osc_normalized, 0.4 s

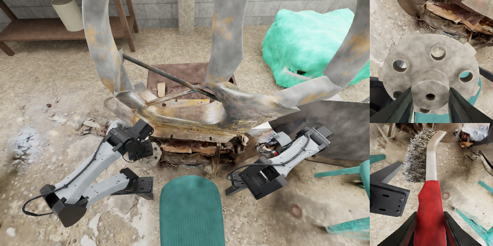R 75 -435 646, 12 -12 -99, 38 -91 16, 31. L 113 215 664, 15 -13 -98, 20 -97 16, 42. Camera -160 48 1379, 52 -3 -86, -5 -100 0

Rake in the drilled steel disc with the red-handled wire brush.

[-0.120, -0.184, -0.086, -0.021, -0.040, -0.450, 1.00, -0.157, -0.292, -0.118, 0.026, 0.054, -0.299, 1.00]
